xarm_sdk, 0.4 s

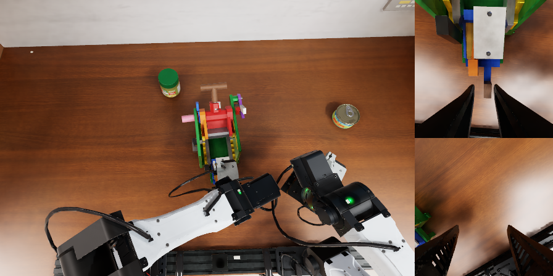R 177 -223 110, 30 -15 -94, -60 -80 -6, 79. L 175 -18 61, 28 2 -96, 11 -99 1, 31. Camera 67 31 785, 36 0 -93, -2 -100 -1
right.set_servo_cartesian([176.5, -222.9, 110.2, -176.3, -19.1, -37.8])
right.set_gripper_position(692)
left.set_servo_cartesian([175.2, -18.3, 61.0, 179.6, -16.4, 6.4])
left.set_gripper_position(273)

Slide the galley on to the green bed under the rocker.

right.set_servo_cartesian([169.6, -197.6, 135.6, -175.4, -21.5, -30.9])
right.set_gripper_position(702)
left.set_servo_cartesian([170.3, 19.9, 107.0, 175.8, -17.3, 14.8])
left.set_gripper_position(281)
